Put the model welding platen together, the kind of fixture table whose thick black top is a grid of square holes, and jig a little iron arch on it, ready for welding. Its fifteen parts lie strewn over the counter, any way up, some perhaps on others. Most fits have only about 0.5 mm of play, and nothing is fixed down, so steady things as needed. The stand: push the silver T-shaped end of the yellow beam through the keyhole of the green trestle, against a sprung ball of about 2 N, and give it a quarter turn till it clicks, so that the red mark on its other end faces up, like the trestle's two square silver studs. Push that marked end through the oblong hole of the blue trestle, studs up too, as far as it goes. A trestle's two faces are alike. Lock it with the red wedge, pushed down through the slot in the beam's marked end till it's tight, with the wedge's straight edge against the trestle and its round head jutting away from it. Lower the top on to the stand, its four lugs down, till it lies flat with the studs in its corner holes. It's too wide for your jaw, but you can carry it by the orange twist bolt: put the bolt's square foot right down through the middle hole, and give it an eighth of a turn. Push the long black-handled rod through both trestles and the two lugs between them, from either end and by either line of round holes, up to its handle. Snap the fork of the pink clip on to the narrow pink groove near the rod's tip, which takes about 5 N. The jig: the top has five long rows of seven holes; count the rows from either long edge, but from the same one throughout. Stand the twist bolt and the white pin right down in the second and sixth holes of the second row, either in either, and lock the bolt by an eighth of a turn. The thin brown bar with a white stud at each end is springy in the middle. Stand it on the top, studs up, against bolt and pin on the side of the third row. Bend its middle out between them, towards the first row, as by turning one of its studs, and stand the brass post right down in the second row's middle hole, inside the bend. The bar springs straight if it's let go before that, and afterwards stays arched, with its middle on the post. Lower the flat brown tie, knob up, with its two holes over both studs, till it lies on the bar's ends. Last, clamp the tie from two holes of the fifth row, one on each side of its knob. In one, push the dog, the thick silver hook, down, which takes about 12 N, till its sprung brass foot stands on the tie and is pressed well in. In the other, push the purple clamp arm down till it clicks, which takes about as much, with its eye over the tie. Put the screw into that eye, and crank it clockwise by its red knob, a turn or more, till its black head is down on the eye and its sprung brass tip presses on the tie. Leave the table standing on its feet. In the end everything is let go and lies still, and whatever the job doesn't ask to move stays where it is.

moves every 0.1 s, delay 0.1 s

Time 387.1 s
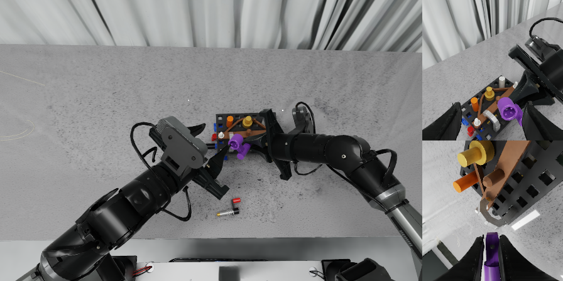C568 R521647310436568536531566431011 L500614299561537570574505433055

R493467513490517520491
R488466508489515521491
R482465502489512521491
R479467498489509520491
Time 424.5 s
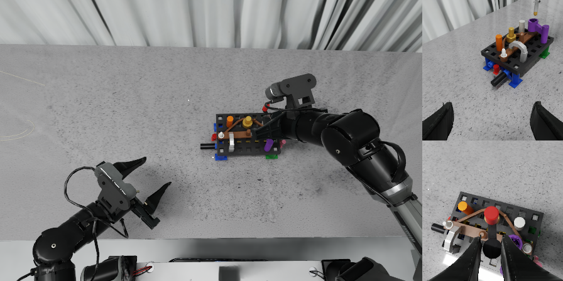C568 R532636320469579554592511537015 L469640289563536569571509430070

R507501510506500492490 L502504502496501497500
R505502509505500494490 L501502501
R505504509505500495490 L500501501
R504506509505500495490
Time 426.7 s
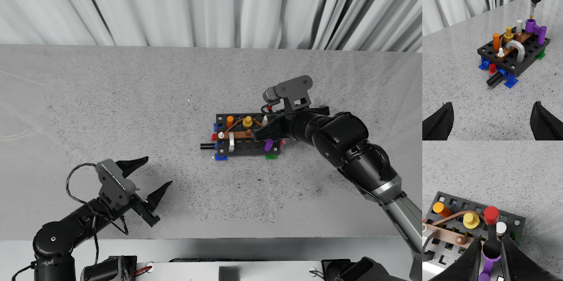C568 R535640323476578557593501537015 L469641289564537567571504429070

R499509499498500499490
R499509500
R500508500499500499490
R500508499
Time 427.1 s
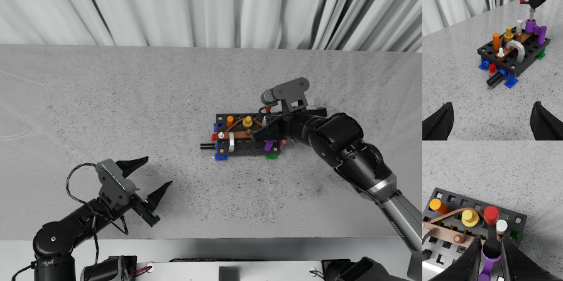C568 R535643323477579556593500537015 L469641289564537567571504429070

R500506499
R500505500499500499490
R500503500
R500502500
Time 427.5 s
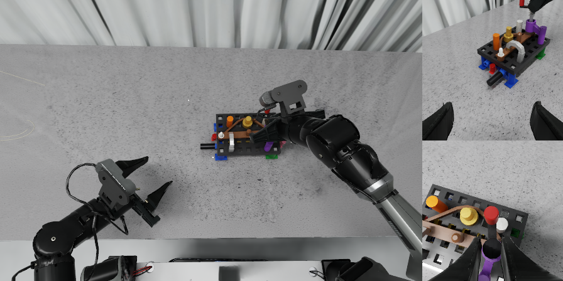C568 R534645323477580556593500538015 L469641289564537567571504429070

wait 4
R501505499
R501508499
R500512499
R500512500
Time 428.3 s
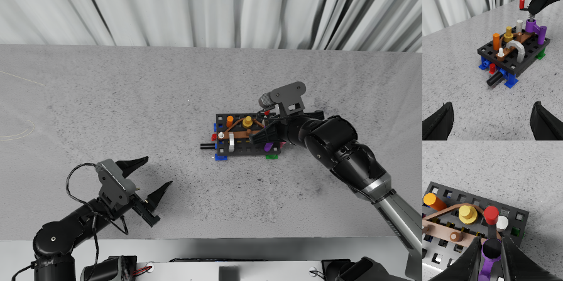C568 R535647323478580555593500537015 L469641289564537567571504429070

R500507500
R500506499
R501507498499499499490
R501508498
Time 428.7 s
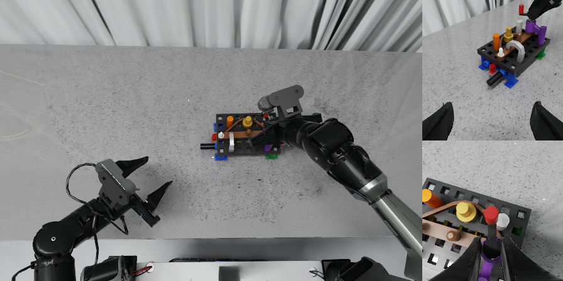C568 R534649323478580555593500537015 L469641289564537567571504429070

R501507498
R501507498
R501504499
R501501500500499500490
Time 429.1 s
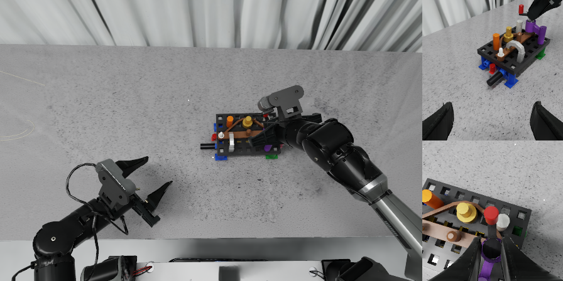C568 R534649323478580556593500538015 L469641289564537567571504429070

hold
hold
hold
hold
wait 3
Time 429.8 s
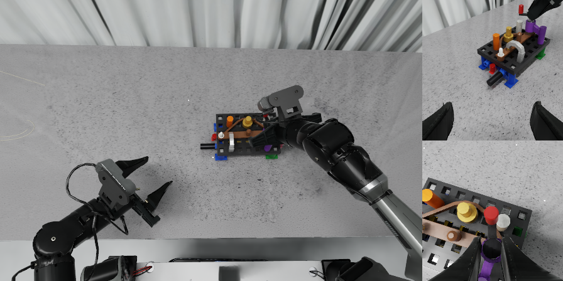C568 R534649323477580555592500539015 L469641289564537567571504429070

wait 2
R500500500
R500498500
R500498500500500500514
R500499500500500500514
R500499500500500500511
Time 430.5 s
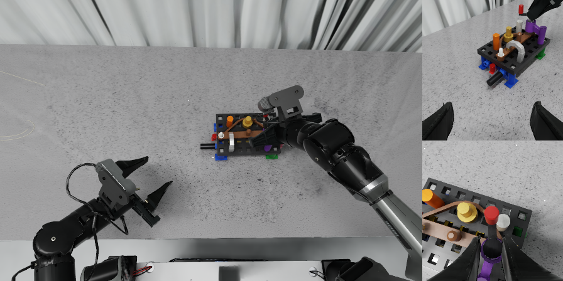C568 R535649323477580555592500539027 L469641289564537567571504429070

R499498500
R498497500
R498497500
R498490502
R497482503502500501500
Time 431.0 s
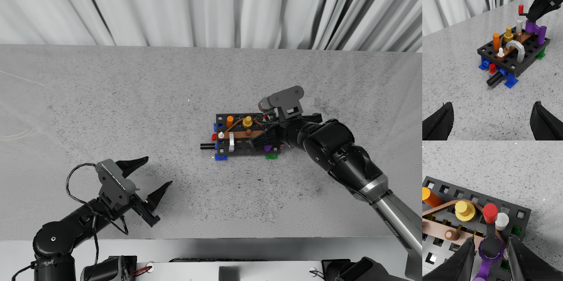C568 R535649323477580555592500539027 L469641289564537567571504429070

R495480508503499502500
R494482512504498502500
R494491514504498502505
R495498513503498502505
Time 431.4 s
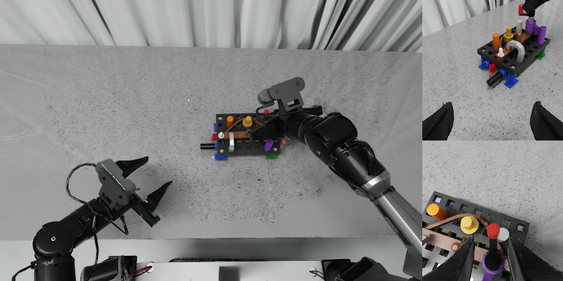C568 R533644326475578558592499540030 L469641289564537567571504429070

R495500511503498502500
R495498509503499502500
R496499506503499502500
R497501504502500502500
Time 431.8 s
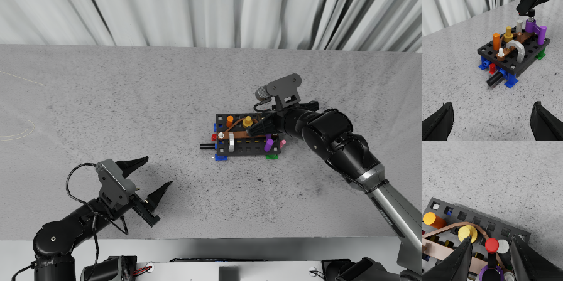C568 R532646329474577559591499541032 L469641289564537567571504429070

R498502503
R499503501
R500503501
R500501500
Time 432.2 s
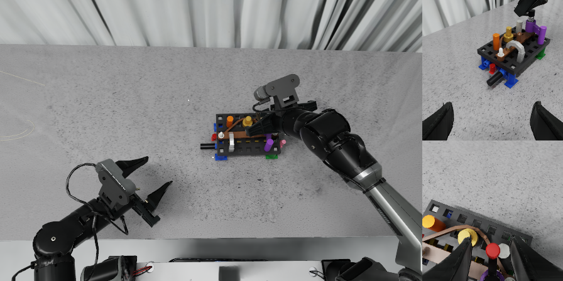C568 R532647330474576559591499542032 L469641289564537567571504429070

hold
R499498500
R499497500
R499497500
R499497500
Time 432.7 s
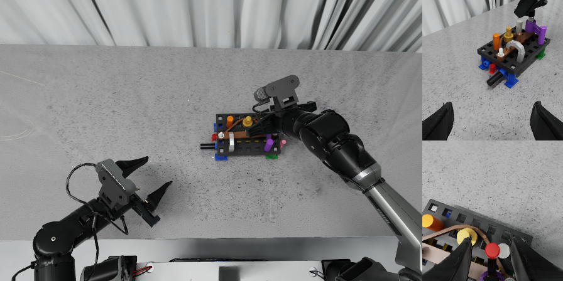C568 R532648330473576559591499542032 L469641289564537567571504429070

R500498500
hold
hold
hold
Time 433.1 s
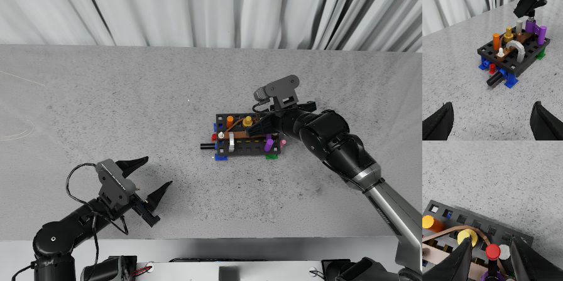C568 R532647330473576560591500541032 L469641289564537567571504429070

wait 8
R500500500500500500468
R500500500500500500468
R500500500500500500483
R500500500500500500491
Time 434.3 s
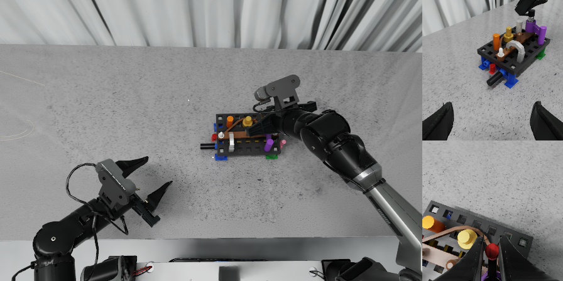C568 R532647330473576560591500541011 L469641289564537567571504429070

R500500500500500500491
R500500500500500500491
R506501500
R512502501
R517503498
R519503495
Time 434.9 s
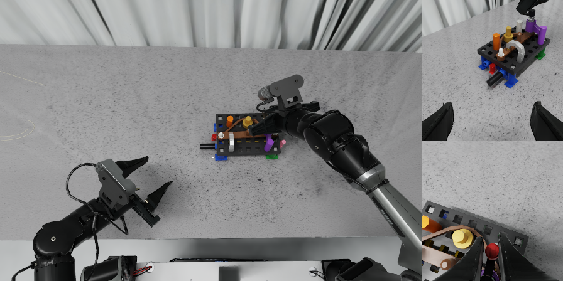C568 R535647330473575560592501540011 L469641289564537567571504429070

R517503490
R514503486
R509502482
R505502481
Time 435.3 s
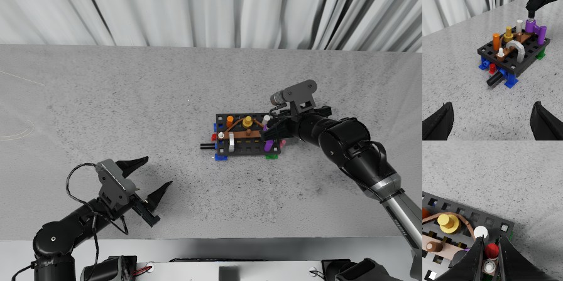C568 R540647326473575560592500540011 L469641289564537567571504429070

R498502481
R492503480
R487504483
R484504486
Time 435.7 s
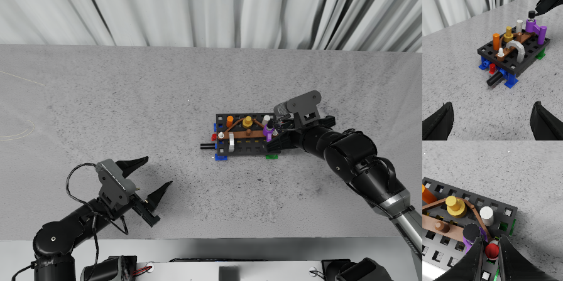C568 R539647319472575560592501540011 L469641289564537567571504429070

R480503492
R478503496
R478504503
R477504509
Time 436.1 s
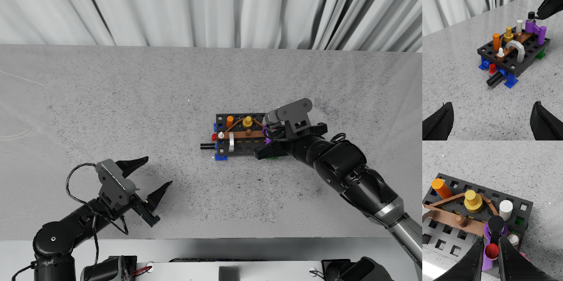C568 R534647317472575560592501540011 L469641289564537567571504429070

R480504516
R484504520
R491504523
R496504525
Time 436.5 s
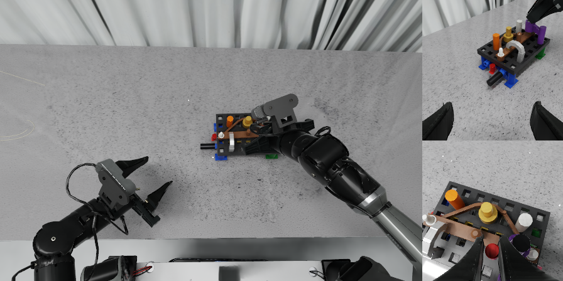C568 R528648321472575559591502541011 L469641289564537567571504429070

R504504525501499497491
R510504525501499497491
R517504521501499497491
R522504518501499497491
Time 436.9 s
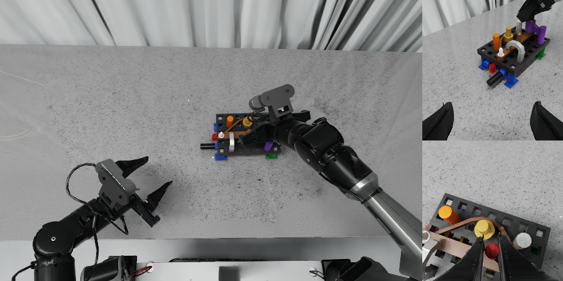C568 R529649327471575559591503541011 L469641289564537567571504429070

R525505511501500496491
R524505506501500496491
R521505501500500496491
R516505496499499497491
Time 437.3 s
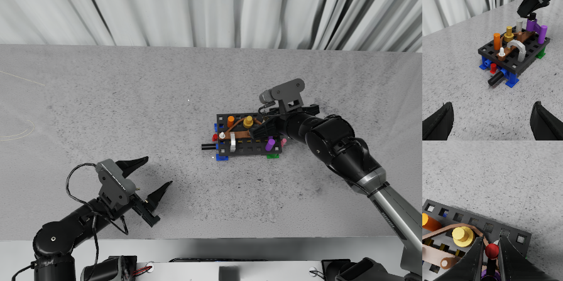C568 R535649330472574561591501541011 L469641289564537567571504429070

R513505494498499497491
R511505492
R510505492
R508505492
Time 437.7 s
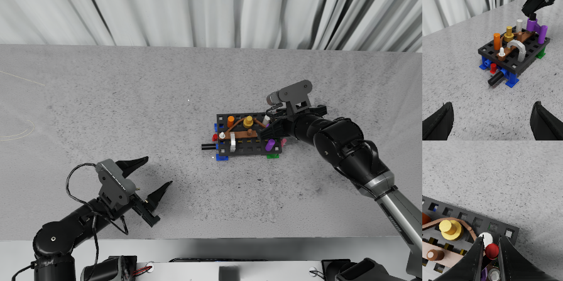C568 R539649329473574562591500541011 L469641289564537567571504429070

R506505492
R504505493
R503505495
R502505496
